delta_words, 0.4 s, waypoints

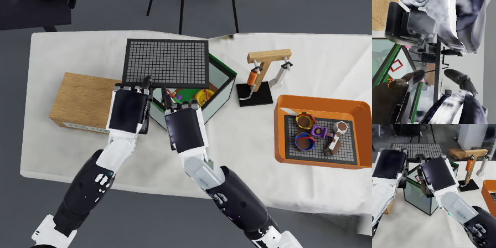R -45 553 286, -33 18 93, -4 -98 17, 32, tips 20 -1 148, 13 53 147, 0 30 93, -13 21 91, -33 33 92. L -80 551 322, 50 22 84, 8 -98 21, 6, tips 17 20 145, 28 54 135, 28 31 78, 40 30 74, 52 31 72. Camera 770, 0 93 37, 100 0 0

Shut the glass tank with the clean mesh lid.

R right 1 away 28 tipnear 1 close 1t500501500i500500500 L right 0 close 6t500500500i500500500
